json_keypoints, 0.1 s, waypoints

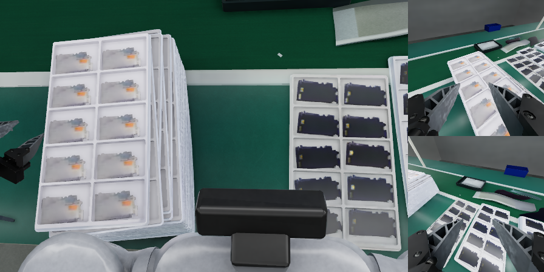R 254 -388 312, 74 31 -59, 39 -92 1, 54. L 253 397 311, 72 -34 -60, -43 -90 -1, 55. Camera -16 1 1002, 36 12 -93, 4 -99 -11
{"right": {"points": [165.1, -425.7, 382.9, 239.7, -354.2, 311.5, 268.7, -422.5, 311.9]}, "left": {"points": [166.3, 437.2, 383.3, 237.1, 363.1, 310.6, 269.2, 430.4, 311.6]}}

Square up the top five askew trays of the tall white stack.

{"right": {"points": [174.3, -410.4, 379.5, 244.0, -336.7, 305.6, 276.1, -403.0, 306.5]}, "left": {"points": [172.3, 444.6, 383.4, 238.9, 369.7, 307.6, 273.6, 435.5, 309.6]}}
